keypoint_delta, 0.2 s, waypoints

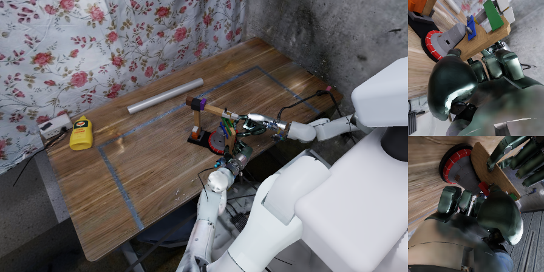R 139 865 654, -91 17 -38, 40 8 -91, 21, tips 43 -141 242, 43 -171 241, 37 -138 147, 59 -137 142, 72 -143 123. L 118 907 609, -32 24 91, 94 0 34, 23, tips -32 154 230, -30 187 228, -9 153 138, 12 156 132, 27 165 118. Camera 1002, 0 81 59, 100 0 0

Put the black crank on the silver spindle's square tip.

R516497507497500505501501497t500500500i500500500 L505497484504500502496500499r500500500
